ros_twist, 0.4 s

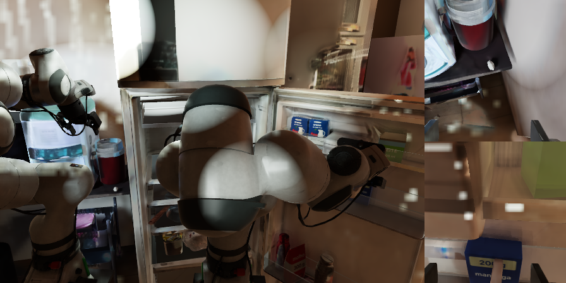R 180 -675 426, 73 -50 -47, -57 -82 -2, 89. L 352 303 518, 50 -1 -87, 0 -100 2, 89. Camera -643 -238 812, 95 4 -30, 5 -100 0

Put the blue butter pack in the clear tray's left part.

right_twist: {linear: {x: 0.041, y: -0.030, z: -0.020}, angular: {x: 0.00, y: -0.02, z: 0.00}}
right_gripper: {position: 0.089}
left_twist: {linear: {x: 0.000, y: 0.000, z: 0.000}, angular: {x: 0.00, y: 0.00, z: 0.00}}
left_gripper: {position: 0.089}
